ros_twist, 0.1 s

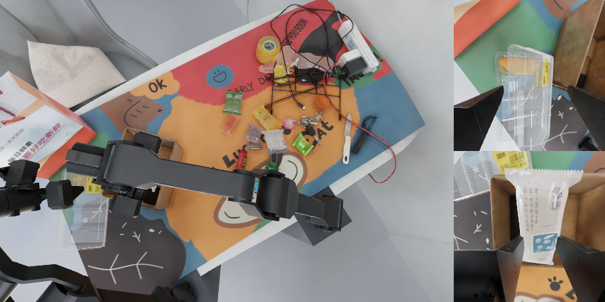R 329 152 130, 17 19 -97, 72 -69 -1, 38. L 391 334 119, 6 -38 -92, -44 -84 31, 86. Camera 153 1 751, 19 -11 -98, -50 -87 0

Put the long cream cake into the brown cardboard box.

right_twist: {linear: {x: -0.005, y: 0.006, z: -0.048}, angular: {x: -0.06, y: 0.10, z: 0.00}}
right_gripper: {position: 0.036}
left_twist: {linear: {x: 0.000, y: 0.000, z: 0.000}, angular: {x: 0.00, y: 0.00, z: 0.00}}
left_gripper: {position: 0.086}
